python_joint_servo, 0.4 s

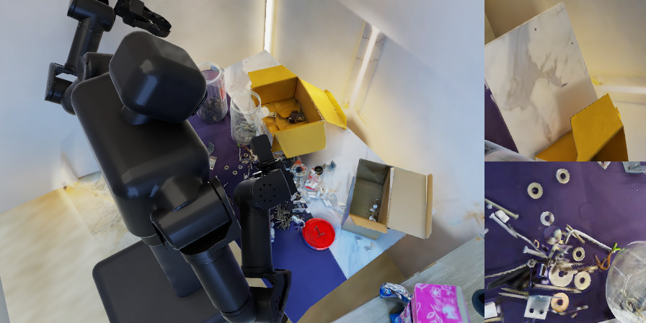R joints -10 -32 44 -141 37 69 80, 283 -27 50, 4 56 -83, 100 -9 -1, 27. L joints 26 34 73 -123 4 50 -97, 261 539 247, 69 -42 -59, -49 -87 3, 26. Camera -70 -553 1097, 27 48 -83, 86 -51 -1
right.servo_j([-0.167, -0.567, 0.761, -2.459, 0.645, 1.203, 1.399])
right.gripper.move(0.027)
left.servo_j([0.449, 0.594, 1.280, -2.142, 0.066, 0.876, -1.697])
left.gripper.move(0.026)

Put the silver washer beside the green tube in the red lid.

right.servo_j([-0.229, -0.599, 0.894, -2.463, 0.695, 1.230, 1.411])
right.gripper.move(0.026)
